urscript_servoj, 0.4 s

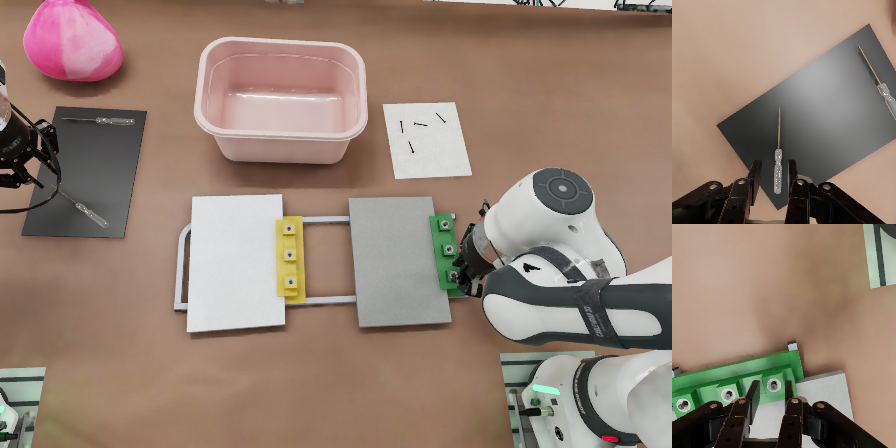R joints 18 -14 28 -174 20 160 129, 226 -333 66, 0 0 -100, -98 21 0, 25. L joints -32 -6 16 -154 1 149 -70, 399 419 118, 0 0 -100, 80 -60 1, 27. Camera 10 -9 859, 37 -11 -92, -4 -99 10
servoj([0.3192, -0.2487, 0.4838, -3.0322, 0.3408, 2.7986, 2.2594]) # right
rq_move(179) # right
servoj([-0.5526, -0.1065, 0.2859, -2.6862, 0.0211, 2.6040, -1.2243]) # left
rq_move(174) # left

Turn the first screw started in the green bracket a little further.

servoj([0.2691, -0.2188, 0.4560, -2.9792, 0.2619, 2.7758, 2.1103]) # right
rq_move(180) # right
rq_move(172) # left
